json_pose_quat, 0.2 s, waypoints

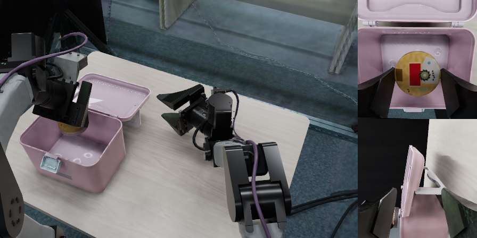R 480 219 96, 41 91 -8, 5 -11 -99, 68. L 284 364 168, 62 3 -79, 7 -100 2, 69. Camera -120 -113 771, 62 30 -73, 44 -90 0
{"right": {"position": [0.480, 0.219, 0.096], "rotation": [0.656, -0.725, 0.119, -0.173], "gripper": 0.068}, "left": {"position": [0.284, 0.364, 0.168], "rotation": [0.003, -0.945, -0.037, -0.326], "gripper": 0.069}}

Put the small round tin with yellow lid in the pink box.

{"right": {"gripper": 0.067}, "left": {"position": [0.290, 0.371, 0.122], "rotation": [0.008, -0.941, -0.033, -0.335], "gripper": 0.058}}
